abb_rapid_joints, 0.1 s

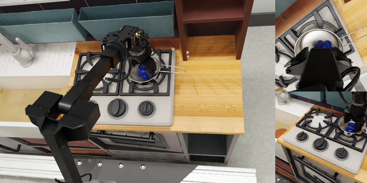R joints -13 26 3 0 62 20, 362 -85 53, 2 0 -100, -55 -83 -1, 52. Camera 3 -249 717, 38 23 -89, 9 -97 -22
MoveAbsJ [-13.4,25.7,2.6,0.3,61.9,19.9], vmax, fine, tool0;
g_MoveTo 51.8;

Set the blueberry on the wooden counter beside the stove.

MoveAbsJ [-13.4,25.7,2.7,0.3,61.9,19.9], vmax, fine, tool0;
g_MoveTo 52.1;
